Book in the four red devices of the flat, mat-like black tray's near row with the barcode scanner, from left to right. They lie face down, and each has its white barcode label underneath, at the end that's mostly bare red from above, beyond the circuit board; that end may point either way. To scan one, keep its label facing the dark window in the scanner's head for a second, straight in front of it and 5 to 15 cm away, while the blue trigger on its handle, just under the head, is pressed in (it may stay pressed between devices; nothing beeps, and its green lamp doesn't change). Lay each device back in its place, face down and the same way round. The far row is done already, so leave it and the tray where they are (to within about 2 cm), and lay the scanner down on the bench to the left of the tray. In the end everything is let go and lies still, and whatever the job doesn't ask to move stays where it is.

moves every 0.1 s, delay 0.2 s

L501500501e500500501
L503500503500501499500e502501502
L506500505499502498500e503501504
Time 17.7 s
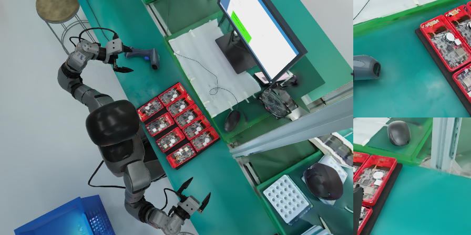C578 R524736232560525576578503437080e459744212 L455718351581558507510497401080e395715328

L509500509499502498500e506501506
L511501514499502498500e508501509
L513504517499503498500e509502510
L515507519500504499500e511502511
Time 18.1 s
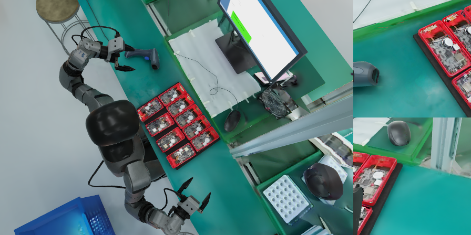C578 R524736232560525576578503437080e459744212 L458718353583556504508495400080e396716330

L516510521501504500500e512502512
L517514522501504502500e514501513
L516518523502504504500e514500513
L516522524503504507500e515498513
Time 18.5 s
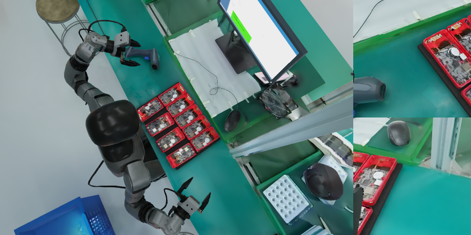C578 R524736232560525576578503437080e459744212 L463721359584554499503493400080e400717334

L514526524505504509500e515497512
L511529523506505512500e516496512
L508531522508506514500e515496511
L504531522509506516500e515494510
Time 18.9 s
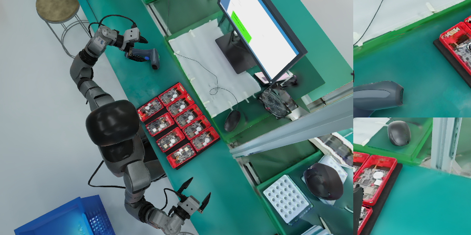C578 R524736232560525576578503437080e459744212 L469728367580560496499495400080e406716338

L499532522510506517500e514494509
L494530522510506519500e513493508
L490527521511507519500e512493507
L487524520511507519500e511492506
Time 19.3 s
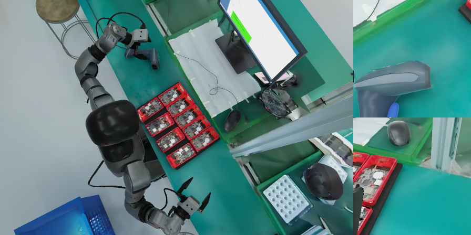C578 R524736232560525576578503437080e459744212 L470740374567574497493502400080e411715342

L484521519510507519500e509492505
L484516517509506518500e509492504
L484512516508505516500e507493503
L485508513507504513500e505494502
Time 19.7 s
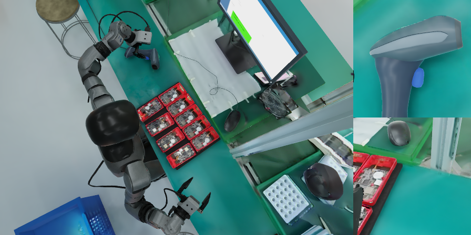C578 R524736232560525576578503437080e459744212 L465749380549587500484509402080e414713344

L488504511506504510500e503495502
L493499508505503506500e502496501
L498495506504502503500e502497501
L501494504503501501500
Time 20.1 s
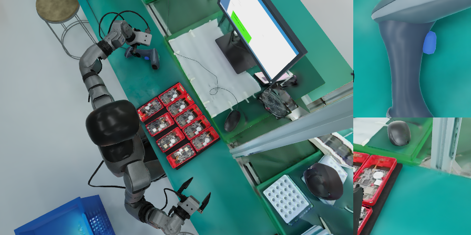C578 R524736232560525576578503437080e459744212 L460754384535594503479511403080e416712345

L503493503503501500500
L503493503503501499500
L503493503503501499500
L503493502
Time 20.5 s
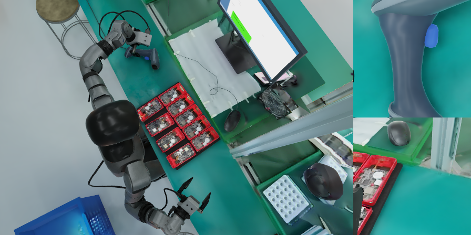C578 R524736232560525576578503437080e459744212 L459754384533594503478511403080e416711345

L502496501
L501497501
hold
hold
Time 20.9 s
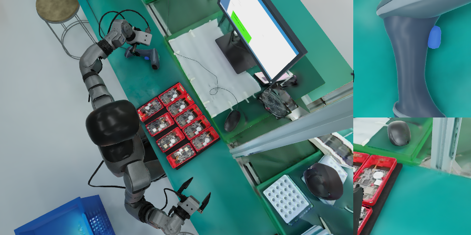C578 R524736232560525576578503437080e459744212 L459753385534594505477513404080e417711345

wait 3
L502513502500499505494
L504525505500499509494
L504538506500498511500
L499549505499498513500
L499549504499498509500
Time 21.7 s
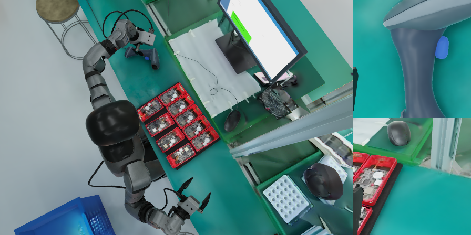C578 R524736232560525576578503437080e459744212 L463756386531595506475514404075e420713346

L502544504500499506500
L502533503501500503500
L503523503
L501512502
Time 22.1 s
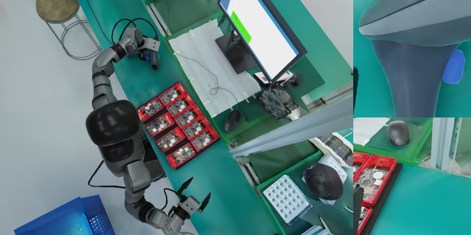C578 R524736232560525576578503437080e459744212 L464772387523597504477510403075e426720347

L502506500
L502502499500501500460
L503502498500501500460
L503502498500501500460
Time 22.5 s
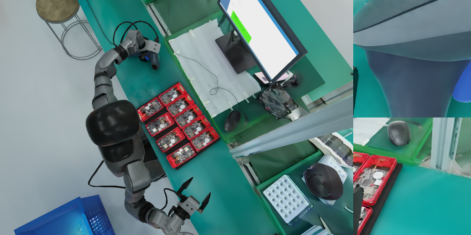C578 R524736232560525576578503437080e459744212 L463776388522597505477510403068e428723346

L503502498500501500460
L503501499500501500460
L503501499500501500460
L502501499
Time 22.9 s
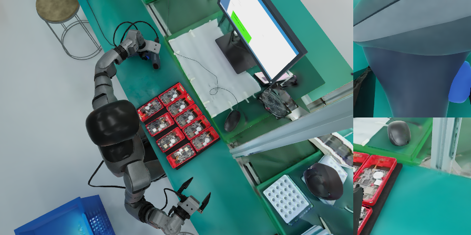C578 R524736232560525576578503437080e459744212 L463776388521598505477510403053e428723346

L502501498
L502501498
L502501499
L502501499
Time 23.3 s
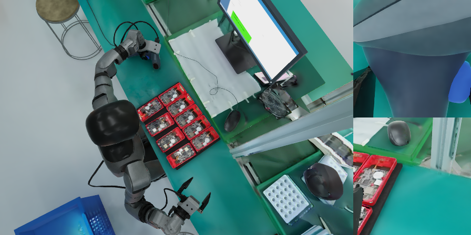C578 R524736232560525576578503437080e459744212 L464776388521598506477511403053e428723346

hold
L501501499
L501501499
L501501499
R494503509496493496500 L500486497
R488505518492486493500 L500472495
R482509529488478488500 L497460483494496499490
R478510535485474486500e488494495 L493452478491491497490
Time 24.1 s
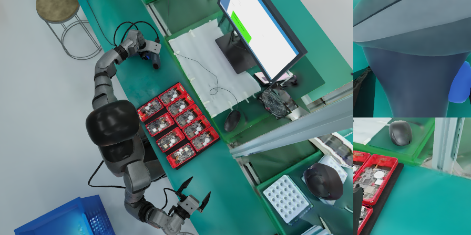C578 R523736233558526577580500440080e458744212 L464774387521598505475511404053e427722346

R476511538484472484500e489491492 L491467462482486495490
R475510540484470484500 L492482451476482492490
R475508542485469482500 L494489446472479490490
R475511539484470483500 L495487447472478489490
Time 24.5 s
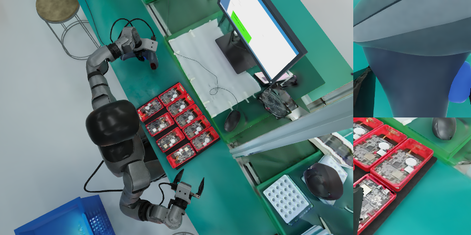C578 R515740244537533587592479468080e455742211 L460764377522597494486497401053e420716346

R474512538484470483500e510491486 L499485458478481490490e479501490
R474512538483470484500e516487481 L499486465482485492490e483502491
R473512539484470485500 L502488481490492494490
R474511539486471485500 L503491492496496496490
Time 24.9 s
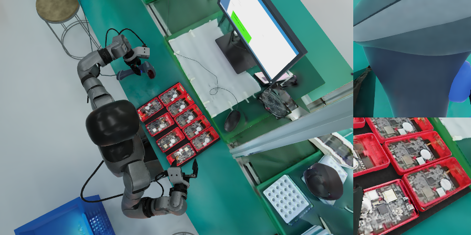C578 R507744258513546588590458508080e459742209 L456764359535589471508466406053e412717342

R475512538485472485500 L502494500
R474513536484472485500e552487495 L500496500
R474514535484472486500e562485503 L499497500
R473515534484473487500 L499497500
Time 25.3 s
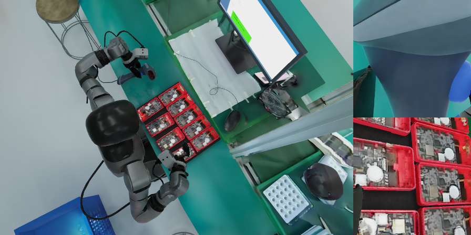C578 R499747272493562579570447548080e471739206 L457762356541586468511461409053e410718341

R473515536485474488500 L499497500
R473517533483474487500 L500498500e500493501
R472518531482473487500e554486565
R475519530481474487500e543480571
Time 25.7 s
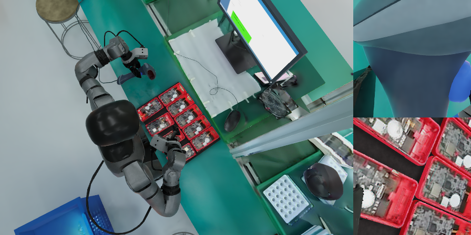C578 R491750285482577562537447576080e494735215 L457761356541586468512461409053e410717341

R477520529480474486500
R477520530481474486500
R481518530482474484500
R484516532483474483500e495467568
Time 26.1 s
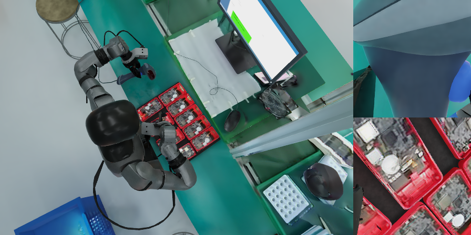C578 R481755298479590538498461592080e508729241 L457761356540586468512460409053e410716341

R484514533483474484500e487462566
R483513533482474485500
R485511528485479488500
R490508525488483490500
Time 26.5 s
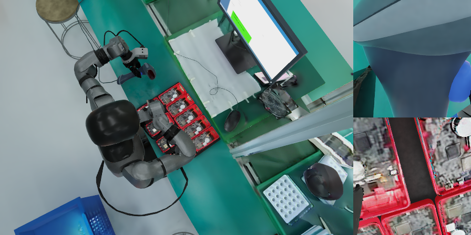C578 R474760309491599513461484591080e506720265 L457761356541586468512461409053e410716341

R498503515494491494500e482483521
R500499508498497497500e492487510
R501497503
R499497503
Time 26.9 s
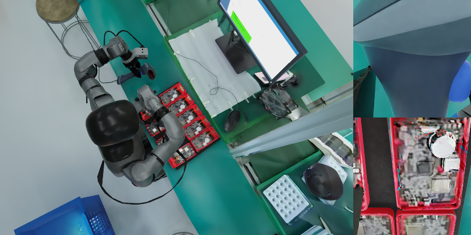C578 R469764316501600500442501582080e497714278 L457761356541586468512461409053e410716341

R499495504
R499495504
R499496503
R499497502
